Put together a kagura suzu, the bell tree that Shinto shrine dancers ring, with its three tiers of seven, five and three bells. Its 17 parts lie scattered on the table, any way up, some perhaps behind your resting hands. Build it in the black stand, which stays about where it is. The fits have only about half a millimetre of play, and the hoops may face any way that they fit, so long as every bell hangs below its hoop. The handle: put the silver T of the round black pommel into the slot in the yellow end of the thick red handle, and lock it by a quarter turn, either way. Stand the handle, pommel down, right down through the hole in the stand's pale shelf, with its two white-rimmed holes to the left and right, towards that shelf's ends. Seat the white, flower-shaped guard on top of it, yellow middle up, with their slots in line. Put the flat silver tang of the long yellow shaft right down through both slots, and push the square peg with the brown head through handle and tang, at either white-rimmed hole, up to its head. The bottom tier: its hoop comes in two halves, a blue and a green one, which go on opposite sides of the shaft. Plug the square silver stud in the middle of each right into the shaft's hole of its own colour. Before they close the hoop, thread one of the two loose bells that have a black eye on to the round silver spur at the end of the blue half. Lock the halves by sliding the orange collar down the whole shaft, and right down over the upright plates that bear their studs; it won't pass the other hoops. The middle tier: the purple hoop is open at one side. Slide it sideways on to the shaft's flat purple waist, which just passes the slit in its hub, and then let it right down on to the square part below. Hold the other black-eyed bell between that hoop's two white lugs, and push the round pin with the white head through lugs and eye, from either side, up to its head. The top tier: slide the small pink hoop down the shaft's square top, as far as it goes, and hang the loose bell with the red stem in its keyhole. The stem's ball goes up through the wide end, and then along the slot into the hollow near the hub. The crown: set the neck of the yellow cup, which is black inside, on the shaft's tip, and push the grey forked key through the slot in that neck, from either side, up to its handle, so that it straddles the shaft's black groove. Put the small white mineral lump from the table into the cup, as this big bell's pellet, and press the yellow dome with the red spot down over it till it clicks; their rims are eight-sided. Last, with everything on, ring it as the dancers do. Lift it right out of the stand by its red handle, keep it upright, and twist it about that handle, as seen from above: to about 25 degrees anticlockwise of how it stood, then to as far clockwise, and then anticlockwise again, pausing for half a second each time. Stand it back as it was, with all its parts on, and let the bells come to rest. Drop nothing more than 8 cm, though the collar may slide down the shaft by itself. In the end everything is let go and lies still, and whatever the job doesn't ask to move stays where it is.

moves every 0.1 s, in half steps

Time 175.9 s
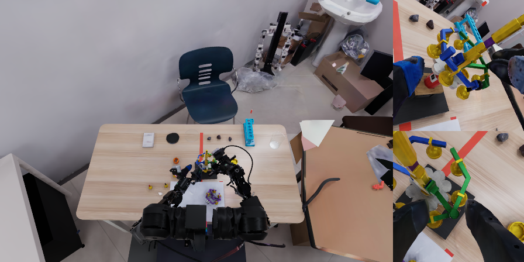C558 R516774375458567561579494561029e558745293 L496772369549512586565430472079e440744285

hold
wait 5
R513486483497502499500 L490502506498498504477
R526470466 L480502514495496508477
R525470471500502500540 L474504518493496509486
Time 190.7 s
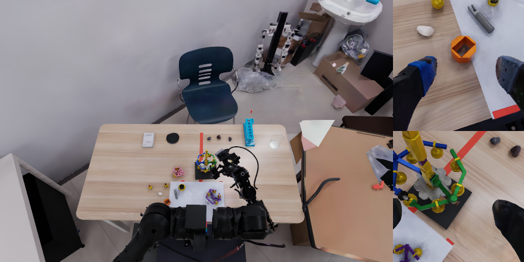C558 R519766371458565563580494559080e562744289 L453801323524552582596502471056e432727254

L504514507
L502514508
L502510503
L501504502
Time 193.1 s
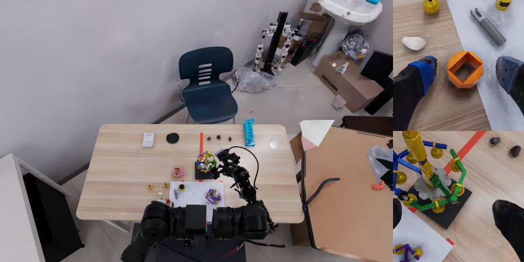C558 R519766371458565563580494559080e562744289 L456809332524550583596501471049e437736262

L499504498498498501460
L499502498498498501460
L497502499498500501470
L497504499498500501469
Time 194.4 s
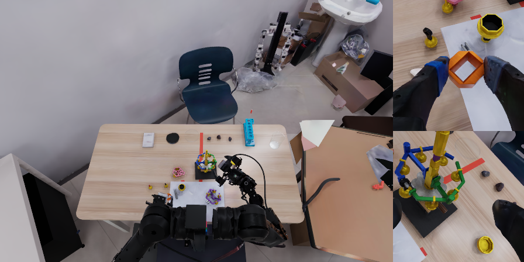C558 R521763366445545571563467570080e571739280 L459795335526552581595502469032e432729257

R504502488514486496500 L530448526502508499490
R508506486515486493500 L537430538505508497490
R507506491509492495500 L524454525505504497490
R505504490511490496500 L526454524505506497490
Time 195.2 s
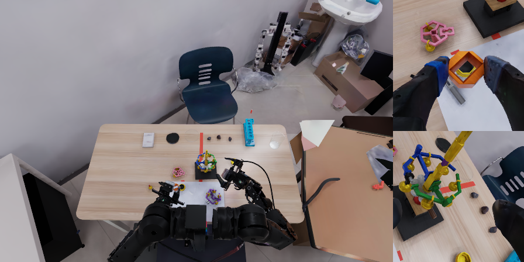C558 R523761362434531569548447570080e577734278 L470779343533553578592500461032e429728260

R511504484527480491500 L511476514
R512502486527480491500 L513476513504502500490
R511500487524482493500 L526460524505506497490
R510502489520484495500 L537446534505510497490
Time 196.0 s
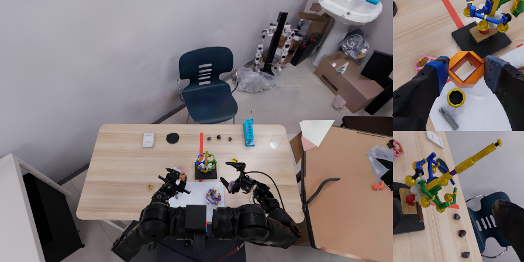C558 R525761355420515557525421556080e580731279 L480764353539553575588501453032e429734270

R505500497511492496500 L532454525505506497490
R508500498511492496500 L532460525504508495490
R507498491519486496500 L540456532501510497490
R509498492520486495500 L546442542505512497490
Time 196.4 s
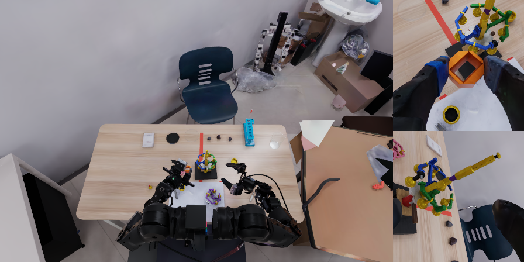C558 R526761353415511552519415549080e581731281 L486756359543553573586501449032e431738279

R509500492520486495500 L550444540505512497490
R508498493522484494500 L552448541505512497490e536524572
R508498493519486493500 L545456536503512498490
R504498500510494497500 L529472525503508498490
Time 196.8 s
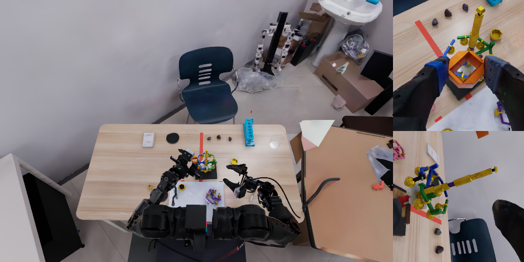C558 R527761352411508545512409539080e581731282 L495747366549551571582500443032e437742291

L515484514
L514490508
L512488509502504499490
L528476523502508499490
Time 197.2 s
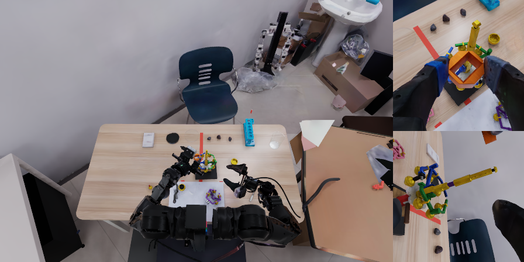C558 R527761352411508545512408538080e581731282 L497746368551551570581501441032e439742296

L542464535502510499490
L537464531503508498490
L533472527502508499490
L532478525500510500490
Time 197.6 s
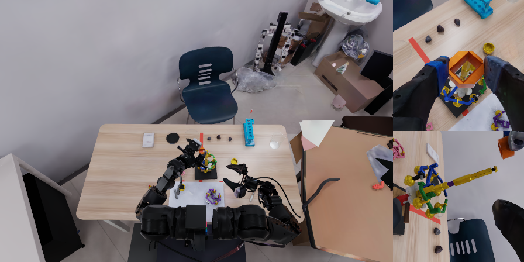C558 R527761352411508545511408538080e581731283 L504740374554551567577500437032e444741305

L531474524503508498490
L522484517
L520490514502506499490
L512494509
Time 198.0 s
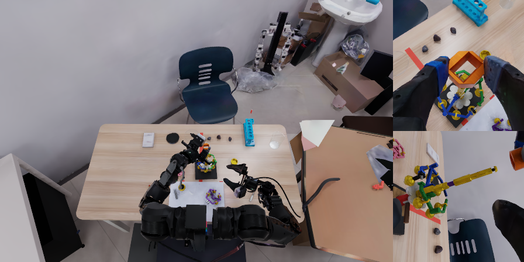C558 R527761352411508545511408538080e581731283 L508738377557550565575500434032e447740310

L506496506
L503500501
L503502501
L503508501
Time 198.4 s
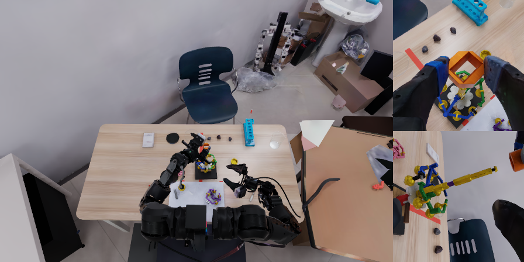C558 R527761352411508545511408538080e581731283 L508738377557551565575501434032e447740311

L503512501
L502516499
L500518500
L500516500501500502490
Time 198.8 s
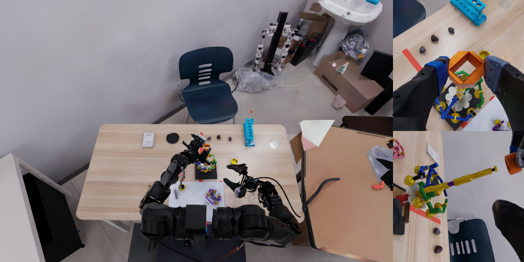C558 R527761352411508545511408538080e581731283 L509740377558550565575500433032e447741309

L498514501
L500508500
L500504500
hold
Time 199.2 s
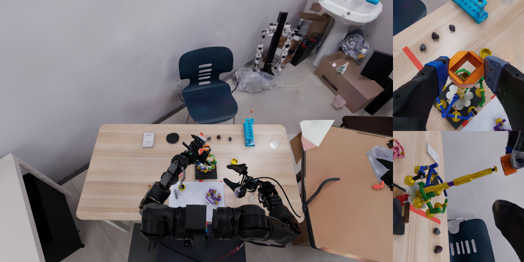C558 R527761352411508545511408538080e581731283 L509742377557551564575500434032e447741309

hold
hold
hold
hold
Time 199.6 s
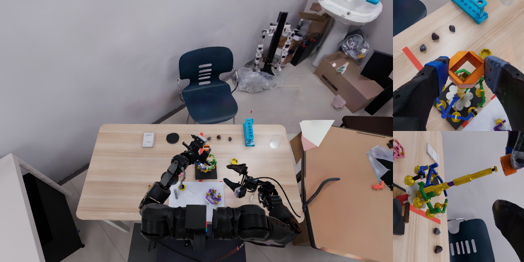C558 R527761352411508545511408538080e581731283 L509742377557550565575500433032e447741309

hold
hold
L500504500
L500508500
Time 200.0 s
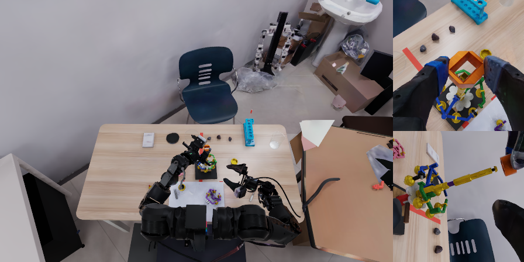C558 R527761352411508545511408538080e581731283 L509742377558550565574501433032e447741308

L500512500498500501490
L500512500
L500506500
hold
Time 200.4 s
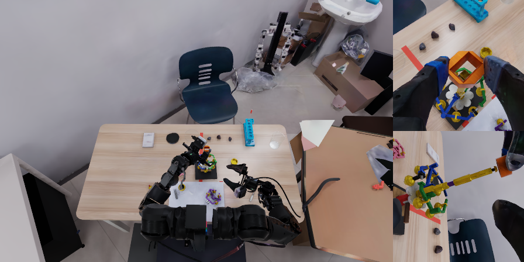C558 R527761352411508545511408538080e581731283 L509744377557551565575501433032e447741308

L500504500
L500508500
L500512500
L500512500
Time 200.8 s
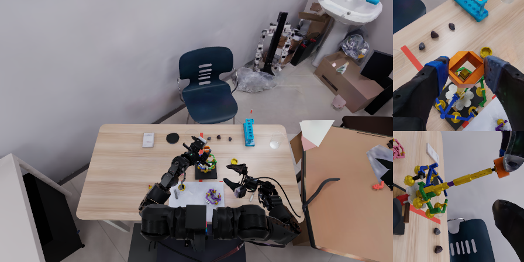C558 R527761352411508545511408538080e581731283 L509745377557550565574501433032e447741307

L500508500
L498504501
hold
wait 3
L500512500
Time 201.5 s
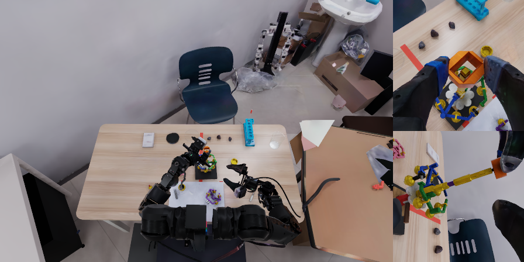C558 R527761352411508545511408538080e581731283 L509746377557550565574501433032e447742307

L500526500498500501490
L499534498
L500528500
L500522500
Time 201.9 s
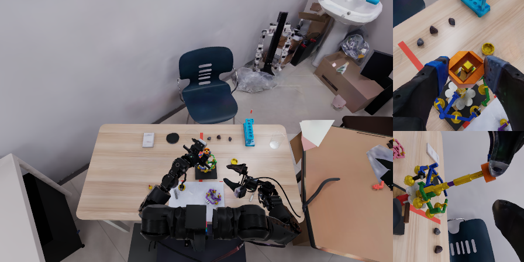C558 R527761352411508545511408538080e581731283 L509751377557551564575501433032e447742305

L499514498
L499512498498500501490
L500512500
L500516500
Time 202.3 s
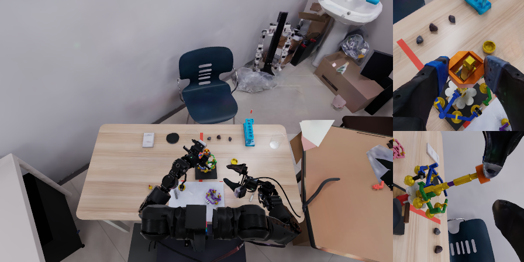C558 R527761352411508545511408538080e581731283 L509753377557551564575500433032e446742305

L502518499
L502514499498500501490
L502506499
hold
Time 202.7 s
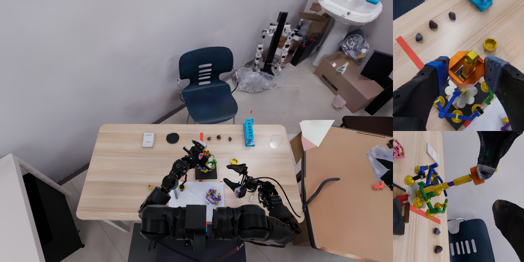C558 R527761352411508545511408538080e581731283 L509755377557552564575500434032e446743304

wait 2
L501502497
L501504497504502500490
L501506497
L501510497
L498512501
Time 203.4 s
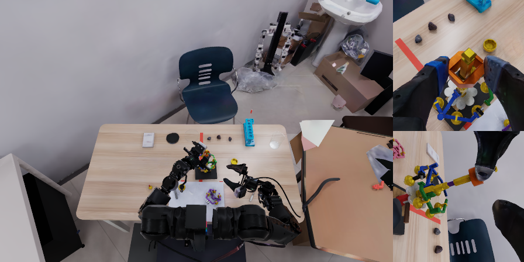C558 R527761352411508545511408538080e581731283 L509756377557551564574501433032e446743303

L499514498
L499510498
L499504498
hold
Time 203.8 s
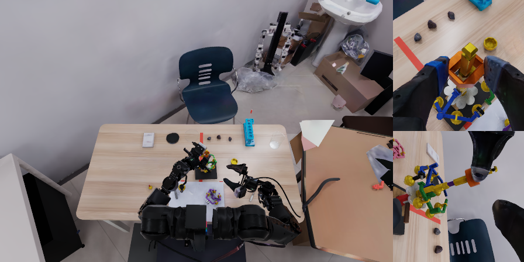C558 R527761352411508545511408538080e581731283 L509758377557551564574501433032e446743303

hold
L500512500
L502524499
L502534499
L503532498497500499490
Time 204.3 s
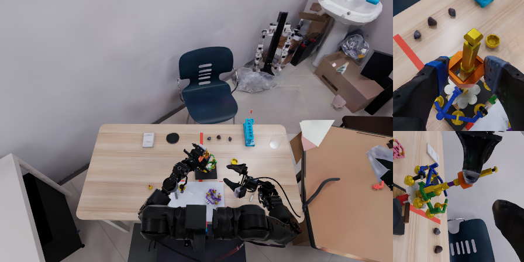C558 R527761352411508545511408538080e581731283 L509762377557551565574502433032e446743302

L502530499
L503526498
L502522499
L502512499
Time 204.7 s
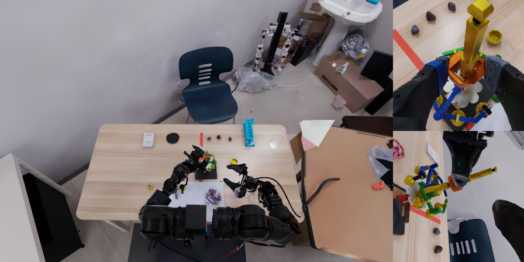C558 R527761352411508545511408538080e581731283 L508766377557551564574501433032e447744301

L502510499
L503512498
L503516498
L503518498
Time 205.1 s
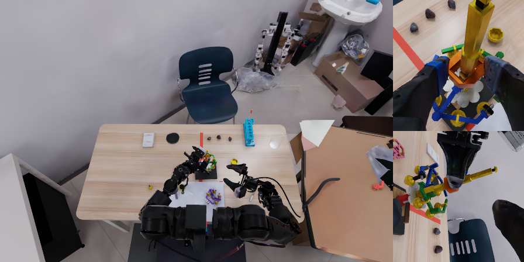C558 R527761352411508545511408538080e581731283 L509769377557551564574501433032e447744301

L502512499
L501506497
hold
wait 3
L503498501500496500490
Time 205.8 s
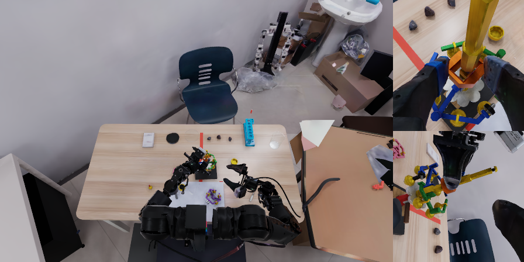C558 R527761352411508545511408538080e581731283 L509770377557551564575501433032e447744301

L503498501501492502490
L502506499
L502510496
L499512498
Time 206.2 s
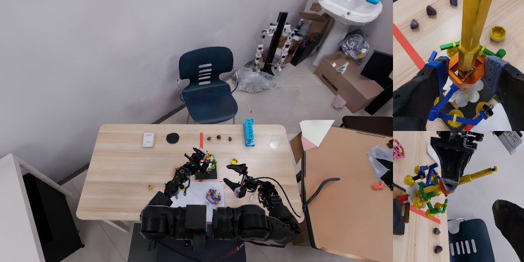C558 R527761352411508545511408538080e581731283 L509771377555551566576502435032e448745300

L500512500
L498508501
L500504500
hold
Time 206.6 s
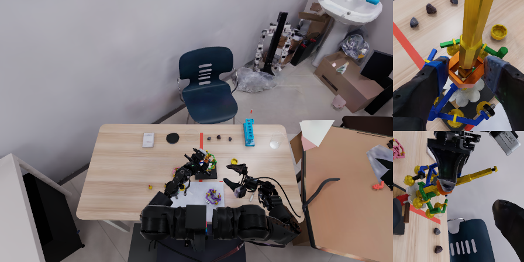C558 R527761352411508545511408538080e581731283 L509772377555551566576502435032e448745300

hold
L499506503
L499512503499498498490
L498516501
L499510498
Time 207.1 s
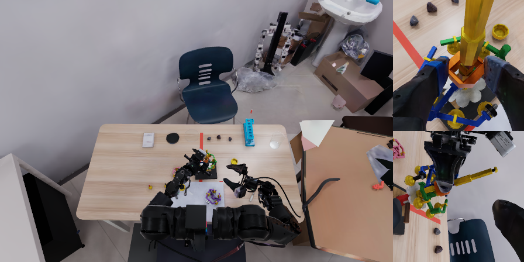C558 R527761352411508545511408538080e581731283 L509774377554551566577501436032e448745300

L499506498
hold
hold
L497502502499500494490
L492502502500500488490
